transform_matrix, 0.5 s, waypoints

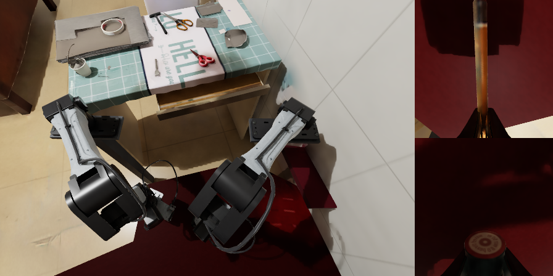R -227 -120 104, 3 -3 -100, 84 54 1, 25. L -199 144 86, -1 -6 -100, -93 38 -1, 7. Camera -284 -77 957, 43 1 -90, 2 -100 0
right matrix: -0.538 0.842 0.035 -0.227 0.842 0.539 -0.033 -0.120 -0.047 0.012 -0.999 0.104; gripper: 0.025
left matrix: -0.376 -0.927 -0.012 -0.199 -0.925 0.376 -0.063 0.144 0.063 -0.013 -0.998 0.086; gripper: 0.007

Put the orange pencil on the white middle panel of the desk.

right matrix: -0.248 0.969 -0.001 -0.085 0.969 0.248 -0.003 -0.104 -0.003 -0.002 -1.000 0.258; gripper: 0.014
left matrix: 0.070 -0.997 -0.024 -0.149 -0.993 -0.068 -0.094 0.151 0.092 0.031 -0.995 0.227; gripper: 0.001
